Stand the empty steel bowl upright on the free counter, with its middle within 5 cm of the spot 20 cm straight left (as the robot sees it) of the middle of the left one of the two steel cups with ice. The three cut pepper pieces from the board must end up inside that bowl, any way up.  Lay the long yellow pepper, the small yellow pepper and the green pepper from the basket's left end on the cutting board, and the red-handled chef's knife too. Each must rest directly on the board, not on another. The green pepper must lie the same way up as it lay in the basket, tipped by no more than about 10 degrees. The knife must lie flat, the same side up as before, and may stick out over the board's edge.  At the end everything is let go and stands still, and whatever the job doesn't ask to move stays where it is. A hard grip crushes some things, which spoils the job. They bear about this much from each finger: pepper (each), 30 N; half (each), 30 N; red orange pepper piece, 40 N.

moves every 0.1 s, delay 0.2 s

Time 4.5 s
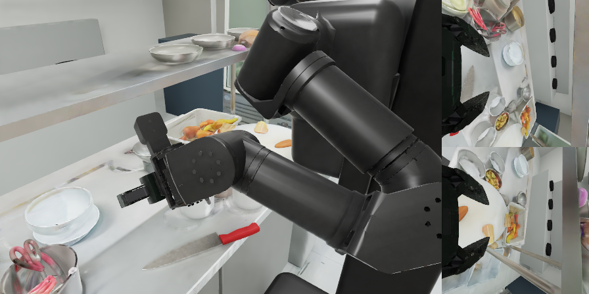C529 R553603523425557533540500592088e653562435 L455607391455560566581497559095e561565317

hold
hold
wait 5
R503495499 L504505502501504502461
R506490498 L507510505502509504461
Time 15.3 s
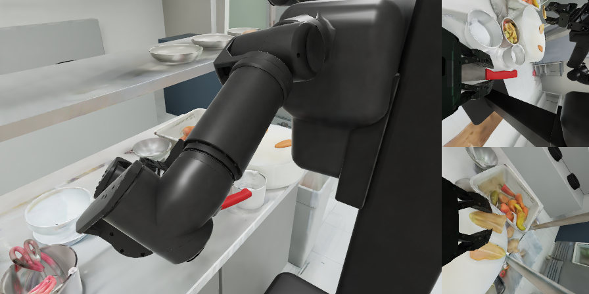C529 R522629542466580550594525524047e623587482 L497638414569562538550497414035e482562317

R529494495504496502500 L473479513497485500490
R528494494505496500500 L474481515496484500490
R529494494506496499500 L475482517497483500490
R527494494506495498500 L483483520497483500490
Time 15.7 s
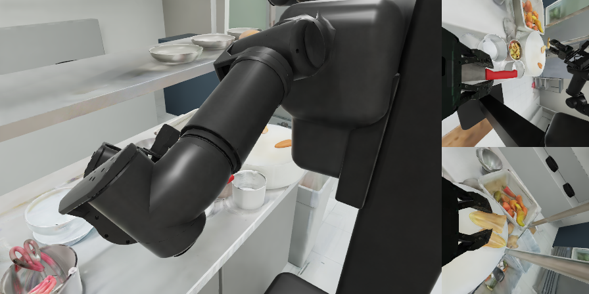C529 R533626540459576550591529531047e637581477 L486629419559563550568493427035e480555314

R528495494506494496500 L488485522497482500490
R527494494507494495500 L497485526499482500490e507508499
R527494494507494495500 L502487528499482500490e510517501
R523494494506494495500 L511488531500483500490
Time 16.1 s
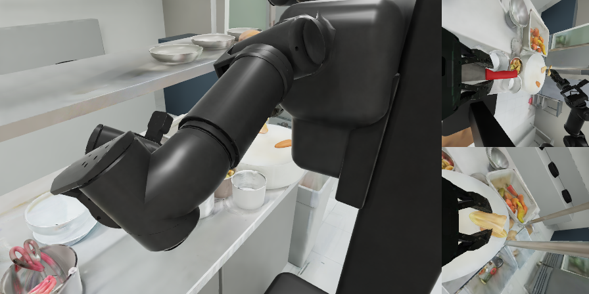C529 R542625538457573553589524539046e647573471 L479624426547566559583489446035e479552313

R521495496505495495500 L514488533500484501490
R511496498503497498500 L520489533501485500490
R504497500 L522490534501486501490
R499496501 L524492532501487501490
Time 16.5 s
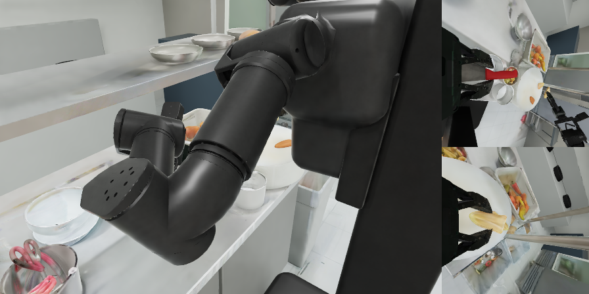C529 R552623536458572555587515548046e655565466 L482622439527568568596489474035e484563316

R498495501 L525491533502489500490
R498496501 L525493532502490500490
R498496502 L524493532502490500490
R499497501 L525494533502492500490
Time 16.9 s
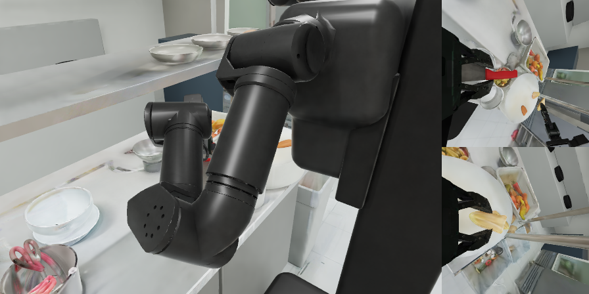C529 R552623536458572555587514548046e655563466 L490621450511569571599490493035e492580328

R499498501 L524495533502493500490
L522496533501495500490
L522498533501496500490e513515538
L519499534502497501490e504509533
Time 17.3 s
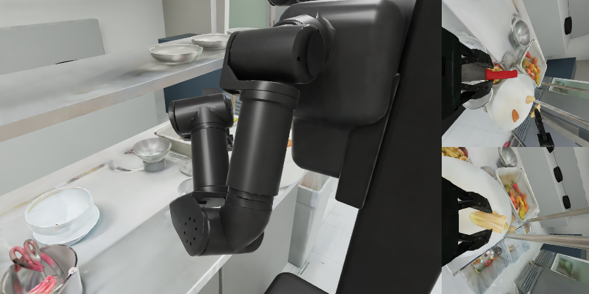C529 R552623536457572555586514548046e655564466 L498621462502569572599492506035e503594344

L517502533
L516503534
L515503535501502501490
L514503535501505501490e478497527
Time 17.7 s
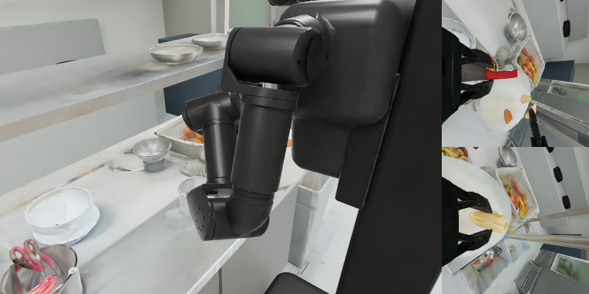C529 R552622536457571555586514548046e655564466 L506622474498568573599493509035e506598357

L512504535501507501490e469493525
L504506534501509502490
L506506535502510502490
L505508534502511502490
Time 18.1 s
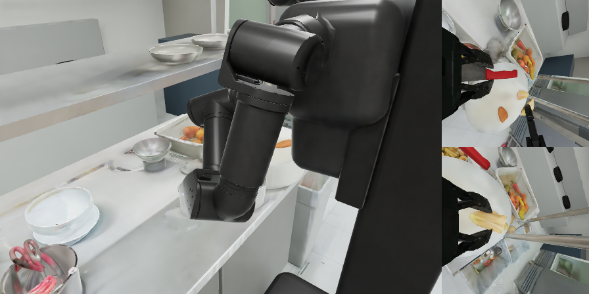C529 R552622536457571555586514548046e655564466 L512624488503567574600493502035e500597368

L506510534502511502490e469484524
L503513533502510503490
L503514530502510503490
L502509518501506502490
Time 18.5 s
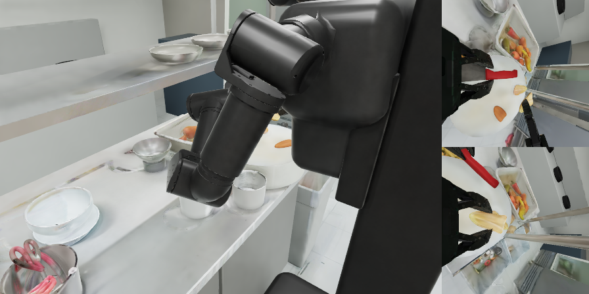C529 R552622536457571556586514548046e655564466 L515628501513565575599495487035e489592377

L502509514501505501490
L503511515502505500490
L502512514502504501490
L502509511502503501490
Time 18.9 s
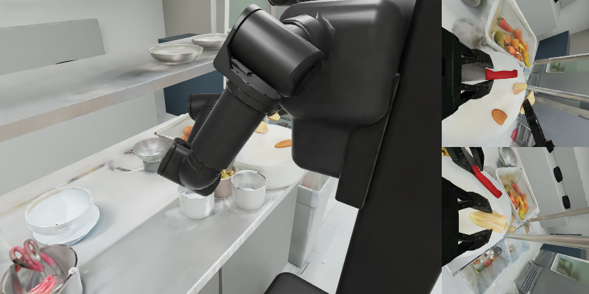C529 R552622536457571556586514548046e655564466 L516633509519564574597497477035e485589383

L502507508
L501507505501502501490
L501506504e495496503
L500504504
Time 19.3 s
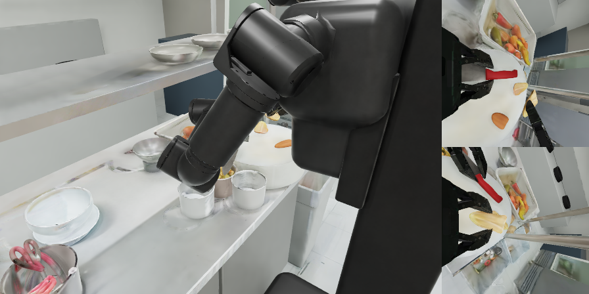C529 R552622536457571556586514548046e655564466 L517637512521563575596499474035e484588385

L498504503
L499503503501501500490
L501502504
L500503503502501500490
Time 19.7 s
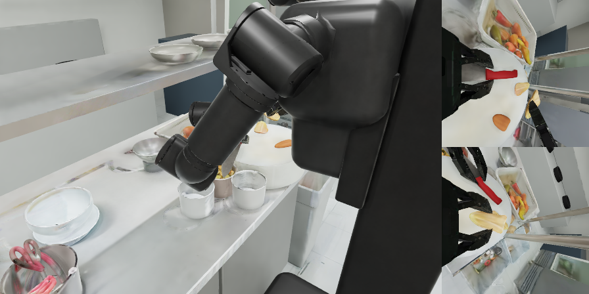C529 R552622536457571556586514548046e655564466 L517640513522563574596499472035e483587386

L500501503
hold
hold
hold
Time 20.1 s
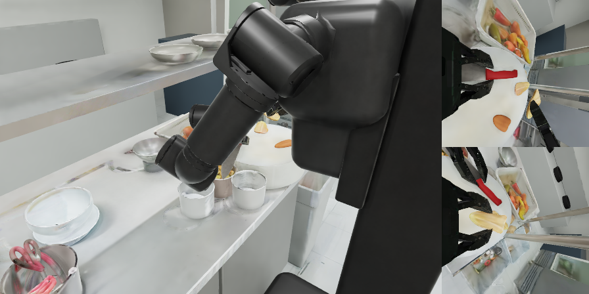C529 R552622536457571556586514548046e655564466 L517641514523562575596500471035e483587385

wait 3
L499499501500499500521
L499499501500499500521
L500500500500500500520
L501501499499500500509
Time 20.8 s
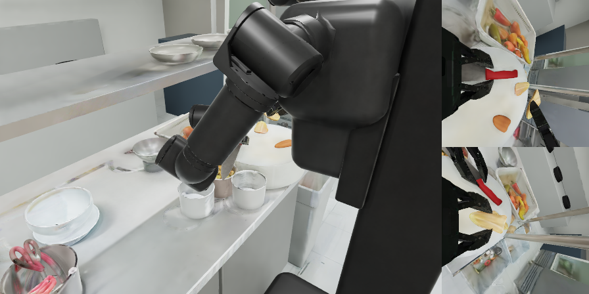C529 R552622536457571556586514548046e655564466 L517640514523562575596500472041e483587386

hold
hold
hold
hold
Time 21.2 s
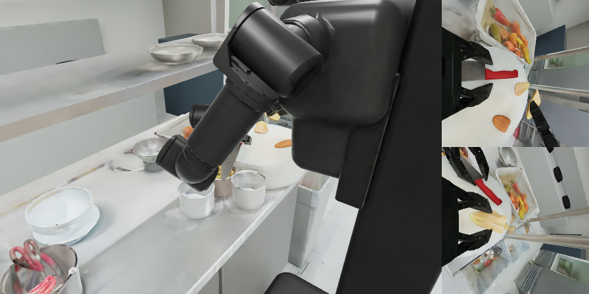C529 R552622536457571556586514548046e655564466 L517641514523562575596499472055e483587386

L497492495
L495484491501501500500
L486478487502502501500
L481478483
L473482485501503503500
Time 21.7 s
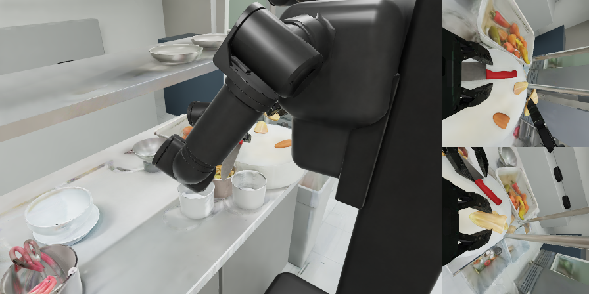C529 R552622536457571556586514548046e655564466 L516636512523561575596500471055e481586383

L469487487502505503500
L463495490503506504500
L463502491502506505500
L462507491501506506500
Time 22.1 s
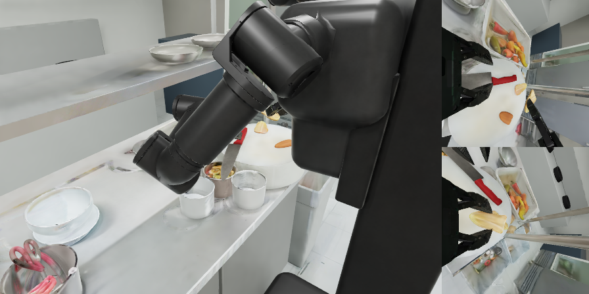C529 R552622536457571556586514548046e655564466 L506630506526560576594503465055e473582377

R500500500500500500504 L462507492501507506500
L461508492502507506500
L461508492502507506500e492492491
L462509491502508507500
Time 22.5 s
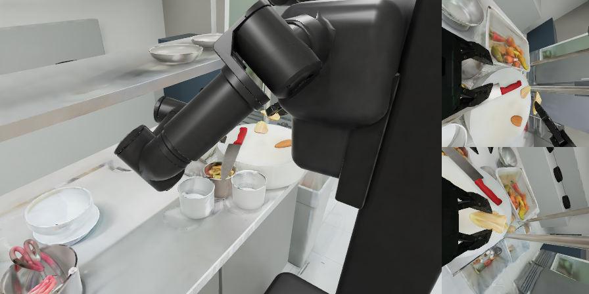C529 R552622536457571556586514548045e655564466 L494630504529559575590510457055e467576372

L462507493503508508500
L460508493502508509500
L461509493502509509500
L460508493502508509500
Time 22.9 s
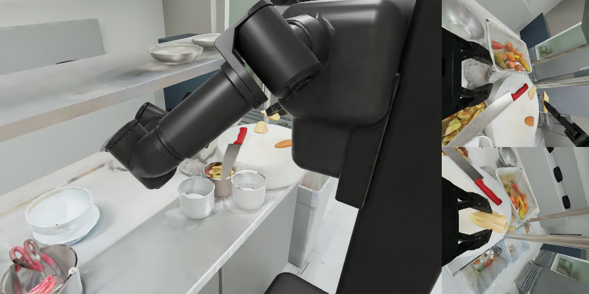C529 R552622536457571556586514548045e655564466 L479632501533559574581522446055e464572370

L460509492501506509500
L461507493500505509500
L461506494500504510500e499498507
L461505495499503511500e499498507
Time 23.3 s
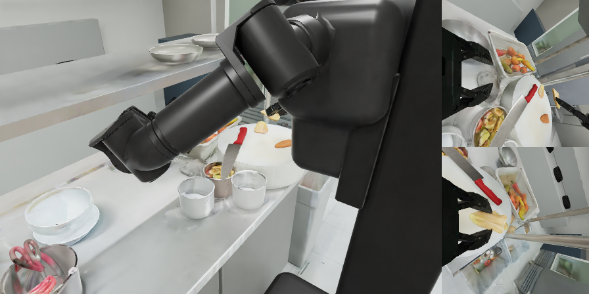C529 R552622536457571556586514548045e655564466 L464634499534561572570534438055e461569371

L464504495499501510500
L477502497499500506500
L481504498498499505500
L481508498497499506500
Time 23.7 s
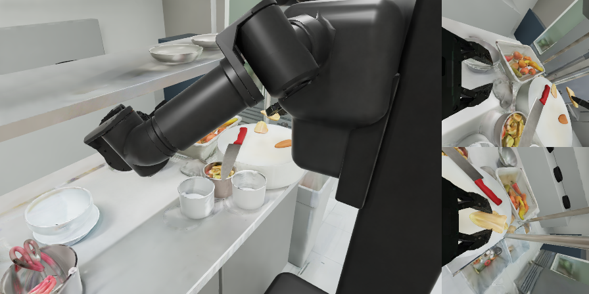C529 R552622536457571556586514548045e655564466 L450636497528565570563543435055e460568374

L481507498498499507500
L484506498498499506500
L489508499497499504500
L493509500497498503500
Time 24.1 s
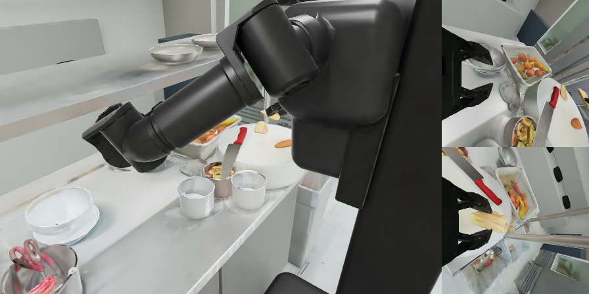C529 R552622536457571556586514548045e655564466 L444637497523569569560546435055e460567375

L496508501498498502500
L498507501498498502500
L498507501498498502500
L499506501
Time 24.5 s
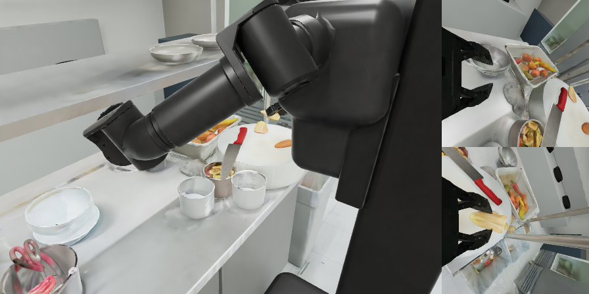C529 R552622536457571556586514548045e655564466 L440640497517572567559547435055e460566377

L499505500498499502500
L497506499498498502500
L499503501
L499503500
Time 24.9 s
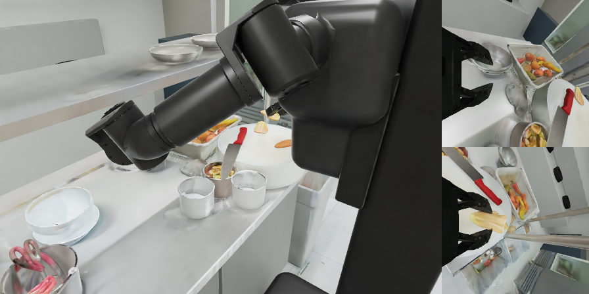C529 R552622536457571556586514548045e655564466 L440642497514574566560547435055e460567377

L499503499
L499502498
L499502499
L500502499
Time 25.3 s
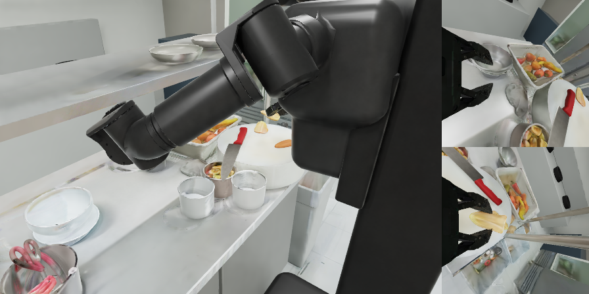C529 R552622536457571556586514548045e655564466 L439643497513574566560547435055e460567378

L499502499
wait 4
L501506503500500499485
L501513507500501499485
L501517510501500499488
L500515510501500499495
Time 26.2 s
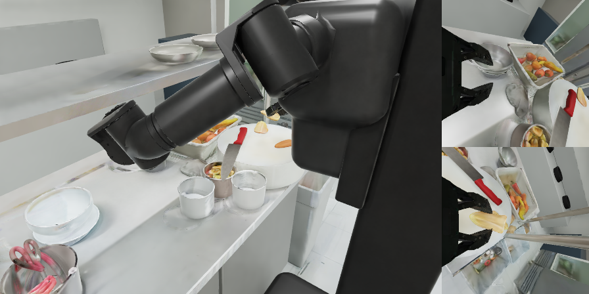C529 R552622536457571556586514548045e655564466 L440644498514574566560547435049e461567379

L501513508
L500511507
L500507506
L500505505
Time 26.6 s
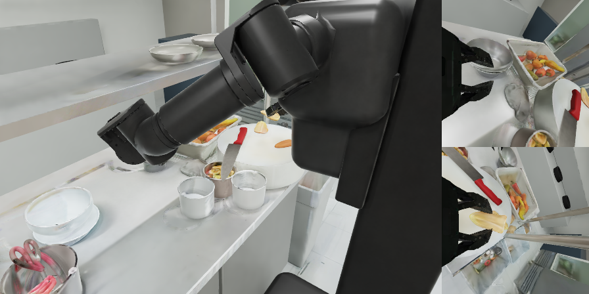C529 R552622536457571556586514548045e655564466 L440650502515573567560547435041e464569386

L500504504
L500503504
L500503504
L499503504
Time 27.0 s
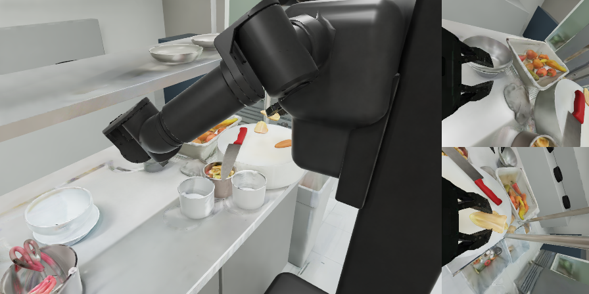C529 R552622536457571556586514548045e655564466 L441652504515573567560547435041e465570390

L499503504
L499502503
hold
hold
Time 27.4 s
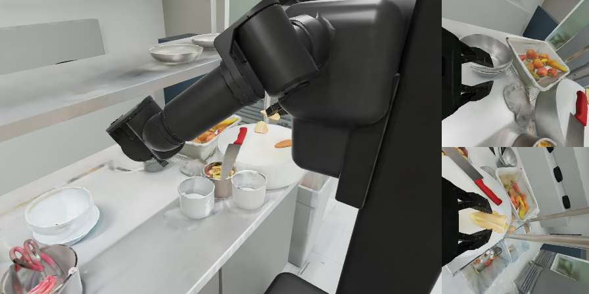C529 R552622536457571556586514548045e655564466 L441654505515573567560547435041e466570392

hold
hold
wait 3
L500500500500500500460
L500500500500500500460
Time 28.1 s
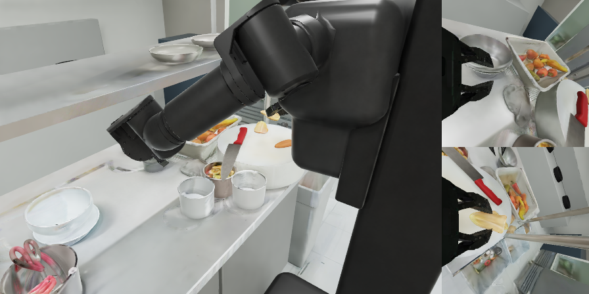C529 R552622536457571556586514548045e655564466 L441654505515573567560547435041e466570393

L500500500500500500469
L500500500500500500489
L500500499500500499492
L500500499500500499492
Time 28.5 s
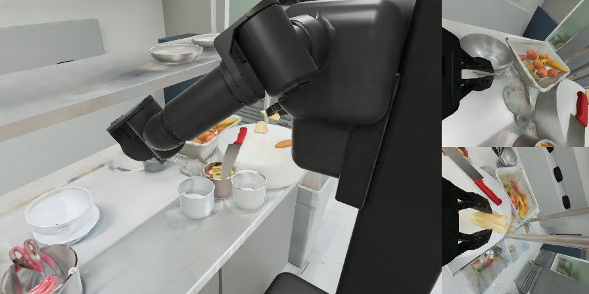C529 R552622536457571556586514548045e655564466 L441654505515573567560547435009e466570393

L500501500500500500492
hold
hold
hold
